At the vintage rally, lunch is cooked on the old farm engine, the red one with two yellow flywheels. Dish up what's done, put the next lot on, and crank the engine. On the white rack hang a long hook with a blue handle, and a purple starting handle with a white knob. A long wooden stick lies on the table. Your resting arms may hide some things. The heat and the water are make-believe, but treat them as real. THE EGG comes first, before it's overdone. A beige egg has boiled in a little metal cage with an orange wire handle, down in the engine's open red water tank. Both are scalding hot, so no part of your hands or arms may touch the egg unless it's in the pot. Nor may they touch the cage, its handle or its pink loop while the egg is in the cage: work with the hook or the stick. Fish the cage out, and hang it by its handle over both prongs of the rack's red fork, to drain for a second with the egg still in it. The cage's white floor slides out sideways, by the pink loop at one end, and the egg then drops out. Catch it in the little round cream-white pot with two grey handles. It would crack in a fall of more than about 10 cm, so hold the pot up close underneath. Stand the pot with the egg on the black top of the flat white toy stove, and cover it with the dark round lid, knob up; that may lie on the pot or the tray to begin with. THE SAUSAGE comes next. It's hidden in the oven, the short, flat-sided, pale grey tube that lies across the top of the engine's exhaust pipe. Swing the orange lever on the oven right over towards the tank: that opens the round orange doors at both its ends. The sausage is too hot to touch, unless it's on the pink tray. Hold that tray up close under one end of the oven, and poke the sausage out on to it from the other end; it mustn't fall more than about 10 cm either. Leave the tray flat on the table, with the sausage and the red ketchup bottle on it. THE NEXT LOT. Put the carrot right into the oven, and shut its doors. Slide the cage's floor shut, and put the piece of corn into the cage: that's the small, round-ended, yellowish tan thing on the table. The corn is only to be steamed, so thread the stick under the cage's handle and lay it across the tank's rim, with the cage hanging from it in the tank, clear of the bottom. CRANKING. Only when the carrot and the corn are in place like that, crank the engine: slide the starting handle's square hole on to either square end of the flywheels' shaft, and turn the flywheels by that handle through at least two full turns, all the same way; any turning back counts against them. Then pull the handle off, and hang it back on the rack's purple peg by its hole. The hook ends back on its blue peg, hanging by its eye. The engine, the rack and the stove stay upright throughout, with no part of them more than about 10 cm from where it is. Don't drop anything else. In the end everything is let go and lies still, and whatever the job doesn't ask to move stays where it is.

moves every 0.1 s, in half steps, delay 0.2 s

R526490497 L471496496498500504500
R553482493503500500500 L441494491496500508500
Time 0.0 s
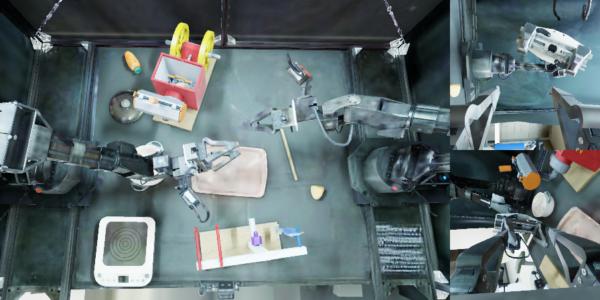C577 R513656300406535497532589531062 L512663287598488514487401504063

R569472493 L425482487494500508500
R566476477517496505500 L436480485489500514500
R562484459525492505500 L449484485484500521500
R557494443532488508494 L462490485482500525494
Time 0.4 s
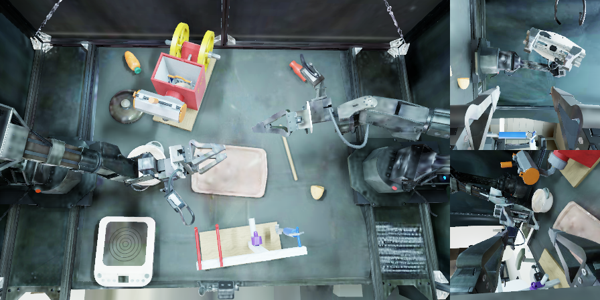C577 R521653298406535497532589532062 L503663285599495514494400507063

R551502433536486507494 L470492486483500527494
R532504453524490504500 L481494492488500517500
R529508453523490502500 L482492491485500517500
R534512449528490500500 L481496490483500524500
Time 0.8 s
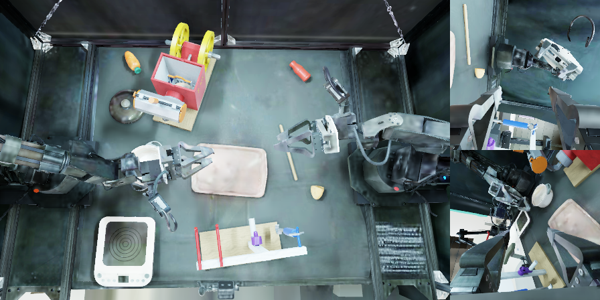C577 R531652289405531496525583551057 L496662282598511513509402515058

R529510453523492499500 L486494489485502520500
R531508449526490500494 L480492488481506518494
R538508448533490502494 L471494487476508522494
R530506455527490501500 L477490493483506517500
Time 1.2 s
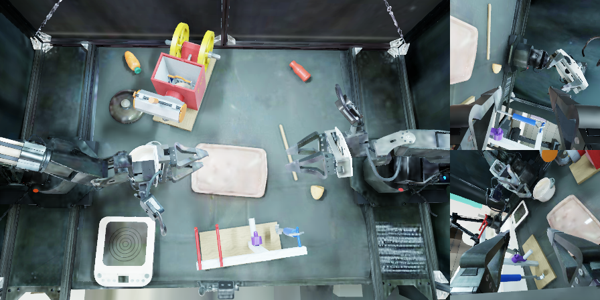C577 R536653280405531495521575563056 L492664281596527511524405522057

R533502455527488501500 L472496500481506518500
R541500456531488500500 L460504502478510523500
R534502459523490499500 L470500504483508517500
R537502457524486498493 L459510510482508520493
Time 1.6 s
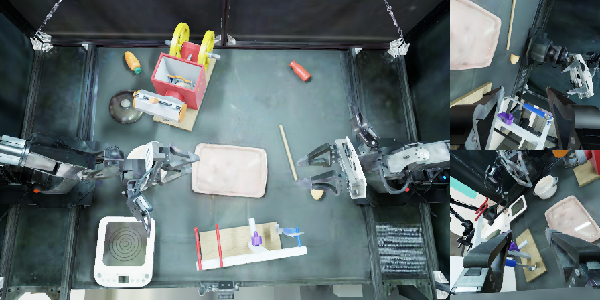C577 R542653272405530494515562577052 L486665278591541501538413530053

R542498460533486499493 L447520507480512526493
R546502449536480497492 L432530512474512531492
R544504446536478494500 L428536510467512532500
R532504453538482492500 L430536500466512531494
